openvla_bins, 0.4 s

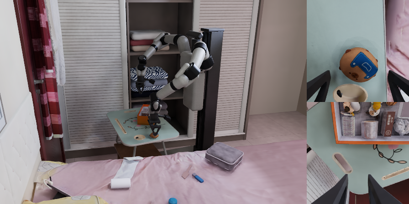R -97 -77 2134, -1 94 33, -14 33 -93, 27. L 5 195 1816, 1 94 35, 20 34 -92, 79. Camera 851, 0 -94 -34

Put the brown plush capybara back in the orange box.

128 128 128 128 128 128 77 128 128 128 128 129 128 226
